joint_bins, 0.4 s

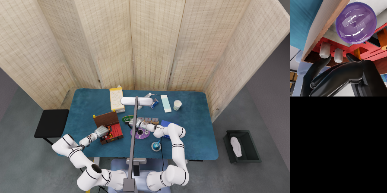R joints 82 -89 2 -69 -74 26 5, 421 45 81, -44 28 -85, 57 82 -2, 42, tips -24 99 118, -42 131 139, -43 79 93, -54 79 74, -68 84 61. L joints -47 -72 20 -78 89 60 -5, 357 280 64, -33 -44 -83, 81 -59 -1, 27, tips 30 95 118, 53 120 135, 49 78 87, 63 78 74, 72 83 55. Camera -123 -33 1402, 56 -2 -83, 0 -100 2

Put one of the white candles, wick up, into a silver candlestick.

130 132 129 123 132 127 126 121 128 128 128 128 128 128 128 128 128 128 128 128 128 128 128 128 128 128 128 128 128 128 0 126 130 125 127 122 126 128 128 128 128 128 128 128 128 128
